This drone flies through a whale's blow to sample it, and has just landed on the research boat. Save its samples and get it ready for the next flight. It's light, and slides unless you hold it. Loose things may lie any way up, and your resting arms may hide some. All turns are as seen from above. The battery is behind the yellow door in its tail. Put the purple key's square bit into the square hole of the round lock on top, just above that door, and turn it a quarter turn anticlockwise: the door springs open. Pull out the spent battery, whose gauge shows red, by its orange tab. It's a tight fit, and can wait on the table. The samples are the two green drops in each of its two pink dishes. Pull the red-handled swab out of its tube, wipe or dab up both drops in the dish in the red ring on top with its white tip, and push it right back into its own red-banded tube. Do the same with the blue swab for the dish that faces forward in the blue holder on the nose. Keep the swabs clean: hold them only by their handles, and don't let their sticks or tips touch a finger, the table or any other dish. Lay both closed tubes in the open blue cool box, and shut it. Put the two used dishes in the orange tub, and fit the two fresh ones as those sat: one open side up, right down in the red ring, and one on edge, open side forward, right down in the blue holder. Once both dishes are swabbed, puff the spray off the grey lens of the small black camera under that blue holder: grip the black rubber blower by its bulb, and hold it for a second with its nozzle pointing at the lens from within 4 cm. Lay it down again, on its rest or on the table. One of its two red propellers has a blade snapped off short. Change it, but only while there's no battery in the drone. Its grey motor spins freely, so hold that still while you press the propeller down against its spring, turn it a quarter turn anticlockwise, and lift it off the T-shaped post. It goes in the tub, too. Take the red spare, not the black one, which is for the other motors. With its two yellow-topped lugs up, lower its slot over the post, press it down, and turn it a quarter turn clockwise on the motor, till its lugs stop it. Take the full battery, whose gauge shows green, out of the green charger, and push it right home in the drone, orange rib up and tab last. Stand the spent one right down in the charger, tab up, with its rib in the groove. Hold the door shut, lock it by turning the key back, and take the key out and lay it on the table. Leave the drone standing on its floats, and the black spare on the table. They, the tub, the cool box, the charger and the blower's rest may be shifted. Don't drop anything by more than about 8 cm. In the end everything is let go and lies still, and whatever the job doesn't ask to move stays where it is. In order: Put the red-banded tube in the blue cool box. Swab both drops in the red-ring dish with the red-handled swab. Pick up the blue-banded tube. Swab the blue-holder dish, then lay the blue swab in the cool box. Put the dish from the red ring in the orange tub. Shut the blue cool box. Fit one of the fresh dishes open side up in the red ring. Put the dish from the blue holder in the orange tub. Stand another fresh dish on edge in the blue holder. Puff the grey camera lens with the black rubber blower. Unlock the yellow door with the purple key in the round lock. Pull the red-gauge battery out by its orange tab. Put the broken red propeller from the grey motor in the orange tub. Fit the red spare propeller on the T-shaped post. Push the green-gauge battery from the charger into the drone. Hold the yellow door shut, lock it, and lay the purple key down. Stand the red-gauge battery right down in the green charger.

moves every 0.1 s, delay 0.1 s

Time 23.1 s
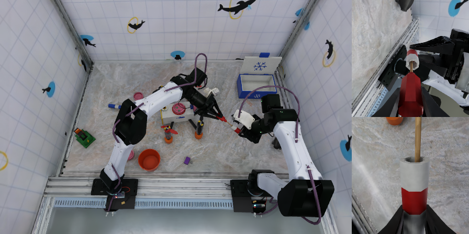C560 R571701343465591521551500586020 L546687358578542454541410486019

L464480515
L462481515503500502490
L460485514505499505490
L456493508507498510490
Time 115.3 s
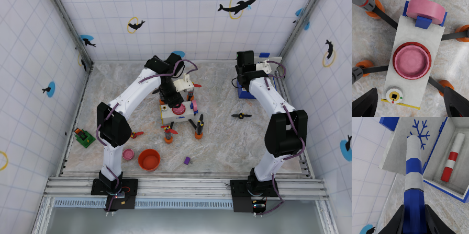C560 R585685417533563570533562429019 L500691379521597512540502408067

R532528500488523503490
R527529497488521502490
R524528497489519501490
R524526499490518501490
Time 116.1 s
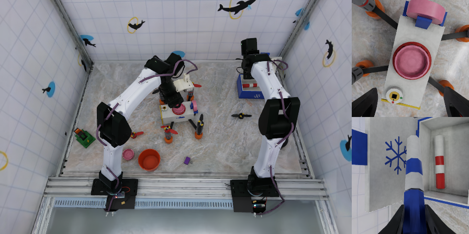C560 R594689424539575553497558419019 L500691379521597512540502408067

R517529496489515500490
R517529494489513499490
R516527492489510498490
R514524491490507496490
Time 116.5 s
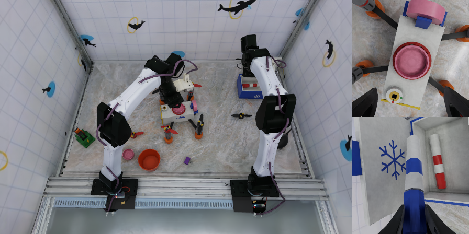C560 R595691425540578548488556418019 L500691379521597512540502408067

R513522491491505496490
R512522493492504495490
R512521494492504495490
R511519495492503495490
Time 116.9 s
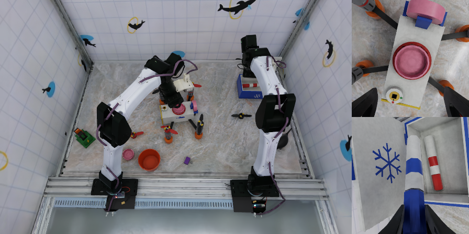C560 R596693424541580545485554417019 L500691379521597512540502408067

R509513495494503495490
R507502497498502496490
R504495499501501497490
R502494500
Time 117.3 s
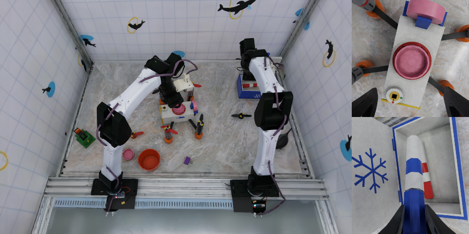C560 R598698423545581538485549414019 L500691379521597512540502408067

R501495501
R500496500
R499496500
R499496500
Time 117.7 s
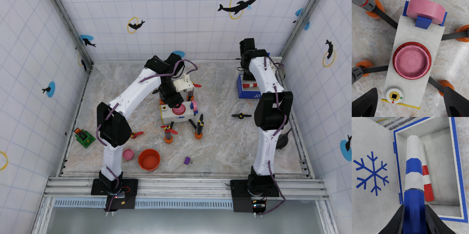C560 R599698423546581538485549414019 L500691379521597512540502408067

R499497500
R499497500
R499497500
R499497500
R499497500
R499497500
R499497500
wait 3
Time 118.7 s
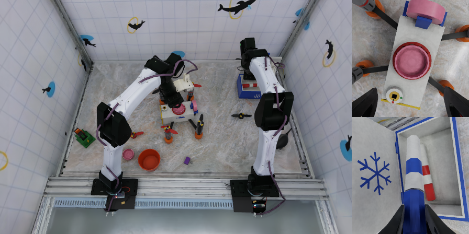C560 R599697423546580539485550415019 L500691379521597512540502408067

R499502500
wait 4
R506505501 L505509503501501498500
R512510501 L510518506502501497500
R514516501 L512529506501501497500
R514519502499500501490 L512533505
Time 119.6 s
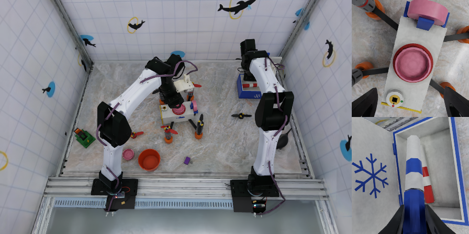C560 R601700422546580537484549414019 L501695380521597512540502408067

R507521504 L513532505501502498500
R501524505 L514531504
R498530504 L511528501500502499500
R498530505 L507526498498501500500
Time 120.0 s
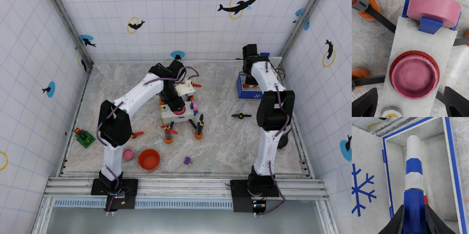C560 R604708421547581536483548414019 L503703381522597512539503408067

R498525506 L505520498
R498522507502498501490 L504514498
R498516506 L504511498
R498511506 L503511497
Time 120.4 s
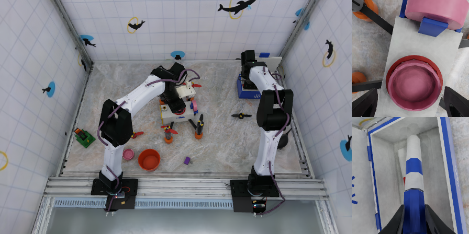C560 R604714421547580537483549414019 L503705381521597512539503408067

R498507505500498501515 L503511497
R498507503499498501515 L503511497
R498508502498498501513 L503510497
R498509501498498501500 L503506497
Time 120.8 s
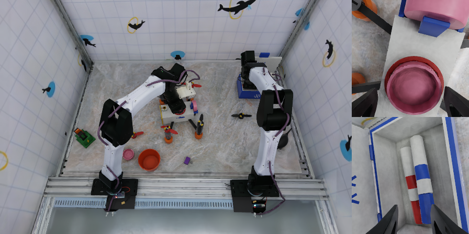C560 R603714423547580539484551415033 L503707381521597511538502408067

R498509501 L502503498
R498508500
R499508500
R500508499
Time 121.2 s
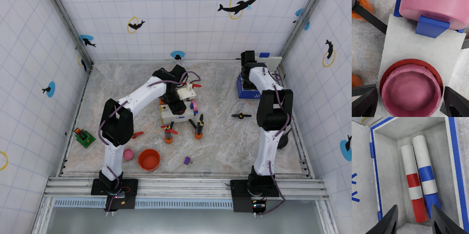C560 R603714423546580539484551415033 L504708381521597511538502407067

R498495497
R496483495
R494470493
R492458493
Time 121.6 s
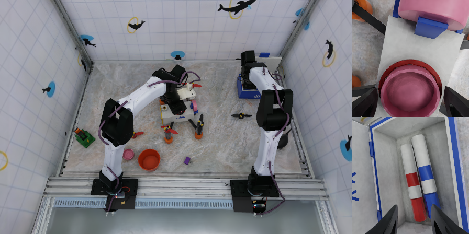C560 R603713423545580539485550415033 L504708381522597510538501407067

R492451492
R491449489
R491453489499494496500
R493456491499487493500
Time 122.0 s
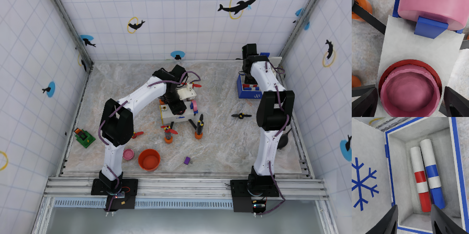C560 R602703423545581539486549414033 L504708381522597510538501407067

R498460494498481490500
R501461498498477489500
R504466500498475488505
R504469505499474488505
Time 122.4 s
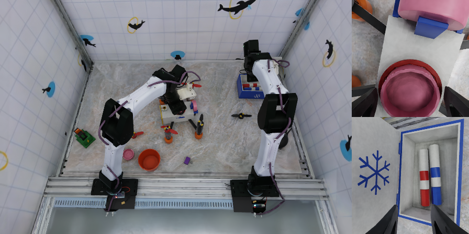C560 R601696422543579543508545411035 L504708381522597510538501408067

R507469507500474488507
R508467510502474488505
R508465510503474488507
R506464510503473488505
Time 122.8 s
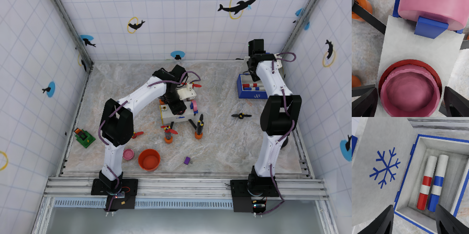C560 R603694423540577550535538414044 L504708381522597510538501408067

R506464511504473488507
R505464511504473488505
R505464510504473488507
R504464510505473488505
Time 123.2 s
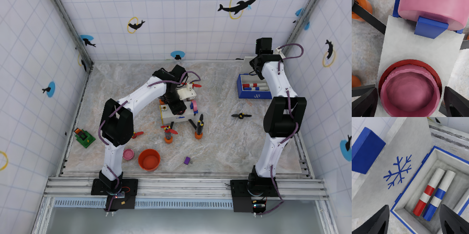C560 R606690426534575557559531425052 L504708381522597510538501408067

R503463509505473488506
R503463509506472488500
R503463509506472488507
R502462509507472488505
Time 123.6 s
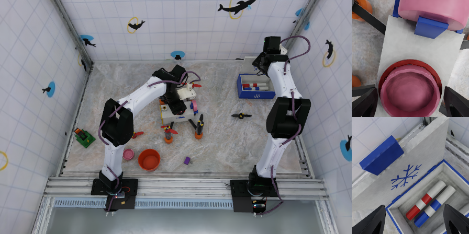C560 R609688427527574562576523440059 L504708381522597510538501408067

R501461509507472488505
R500459509508473488500
R498458509510479491500
R499456510511480491500
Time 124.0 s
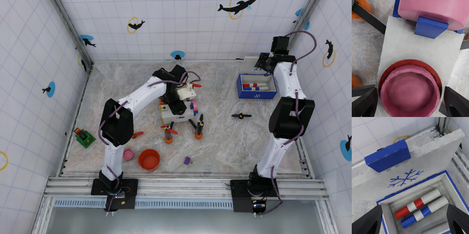C560 R611688428518574565591513460065 L504708381522597510538501408067

R499455512511478491500
R499456511511482492500
R499461512511481491500
R497472512508479491500
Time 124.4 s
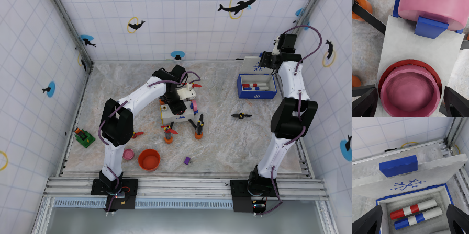C560 R613683429511571569597507477065 L504708381522597510538501408067

R497475511508482493500
R498476511508487495500
R497483508506492498500
R496485508505495499500
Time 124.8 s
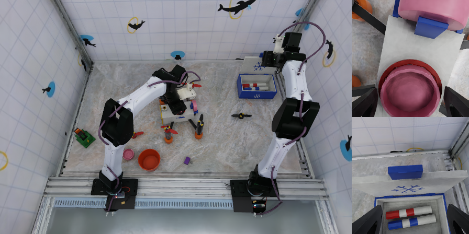C560 R613681430505569572600501492065 L504708381522597510538501408067

R497485508505497500500
R498485508505498501500
R498487506505499501500
R499492504503499501500
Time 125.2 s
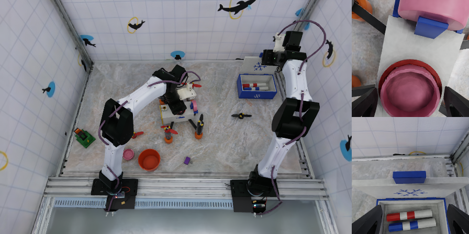C560 R612678431504567574600501494065 L504708381522597510538501408067

R500496503
R501496503
R502497502
R502499501
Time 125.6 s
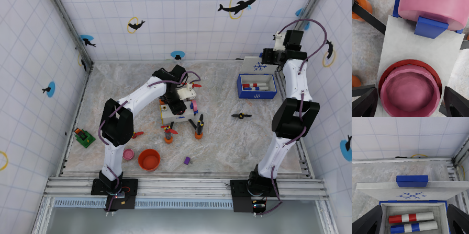C560 R612677432502566575600502495065 L504708381522597510538501408067

hold
hold
hold
hold
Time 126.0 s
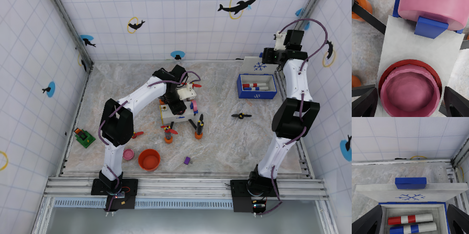C560 R612676432503566575600501495065 L504708381522597510538501408067

hold
R498507510500501499500 L500499500500500500460
R498512518 L500499500500500500460
R497514523501501498500 L500499500500500500460
R498509516 L501499500500500500460
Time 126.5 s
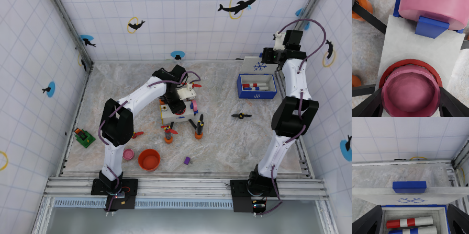C560 R613679435503566575600502495065 L504708381521597510538501408053

R497504513 L501499501500500499460
R496499512
R497500513
R497504511501501499500
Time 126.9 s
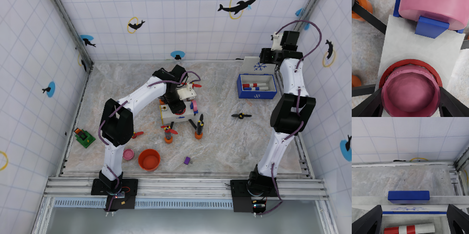C560 R613683439502565576600501496065 L504708381521597510538501408053

R497505510
R497504508
R497503507500501500500
R496503507
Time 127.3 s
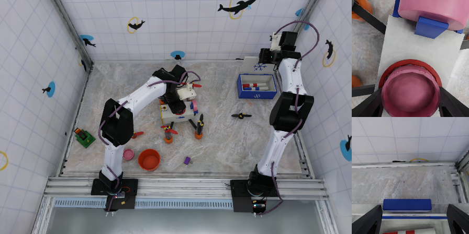C560 R613686442502566575600502496065 L504708381522597510538501408053

R496502506
R496501503
R496499502
R496498502
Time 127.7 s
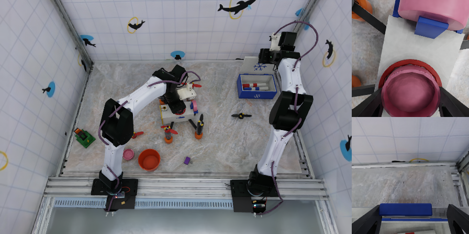C560 R614687443502566575600502496065 L504708380522597510538501408053

R496498502500502499473
R496498502500502499473
R497498502500502499486
R502498500500502499494
